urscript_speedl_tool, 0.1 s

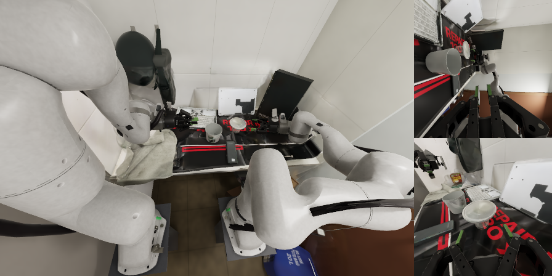R 345 635 659, -92 26 31, 33 4 94, 88. L -35 493 527, 96 16 23, 14 -99 8, 22. Camera 719, 4 77 64, 100 -5 0

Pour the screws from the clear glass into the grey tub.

speedl(in_tool([-0.033, -0.006, 0.019, 0.19, 0.10, -0.07]), a=5) # right
rq_move(0) # right
speedl(in_tool([0.001, -0.014, 0.009, -0.19, 0.11, 0.04]), a=5) # left
rq_move(191) # left
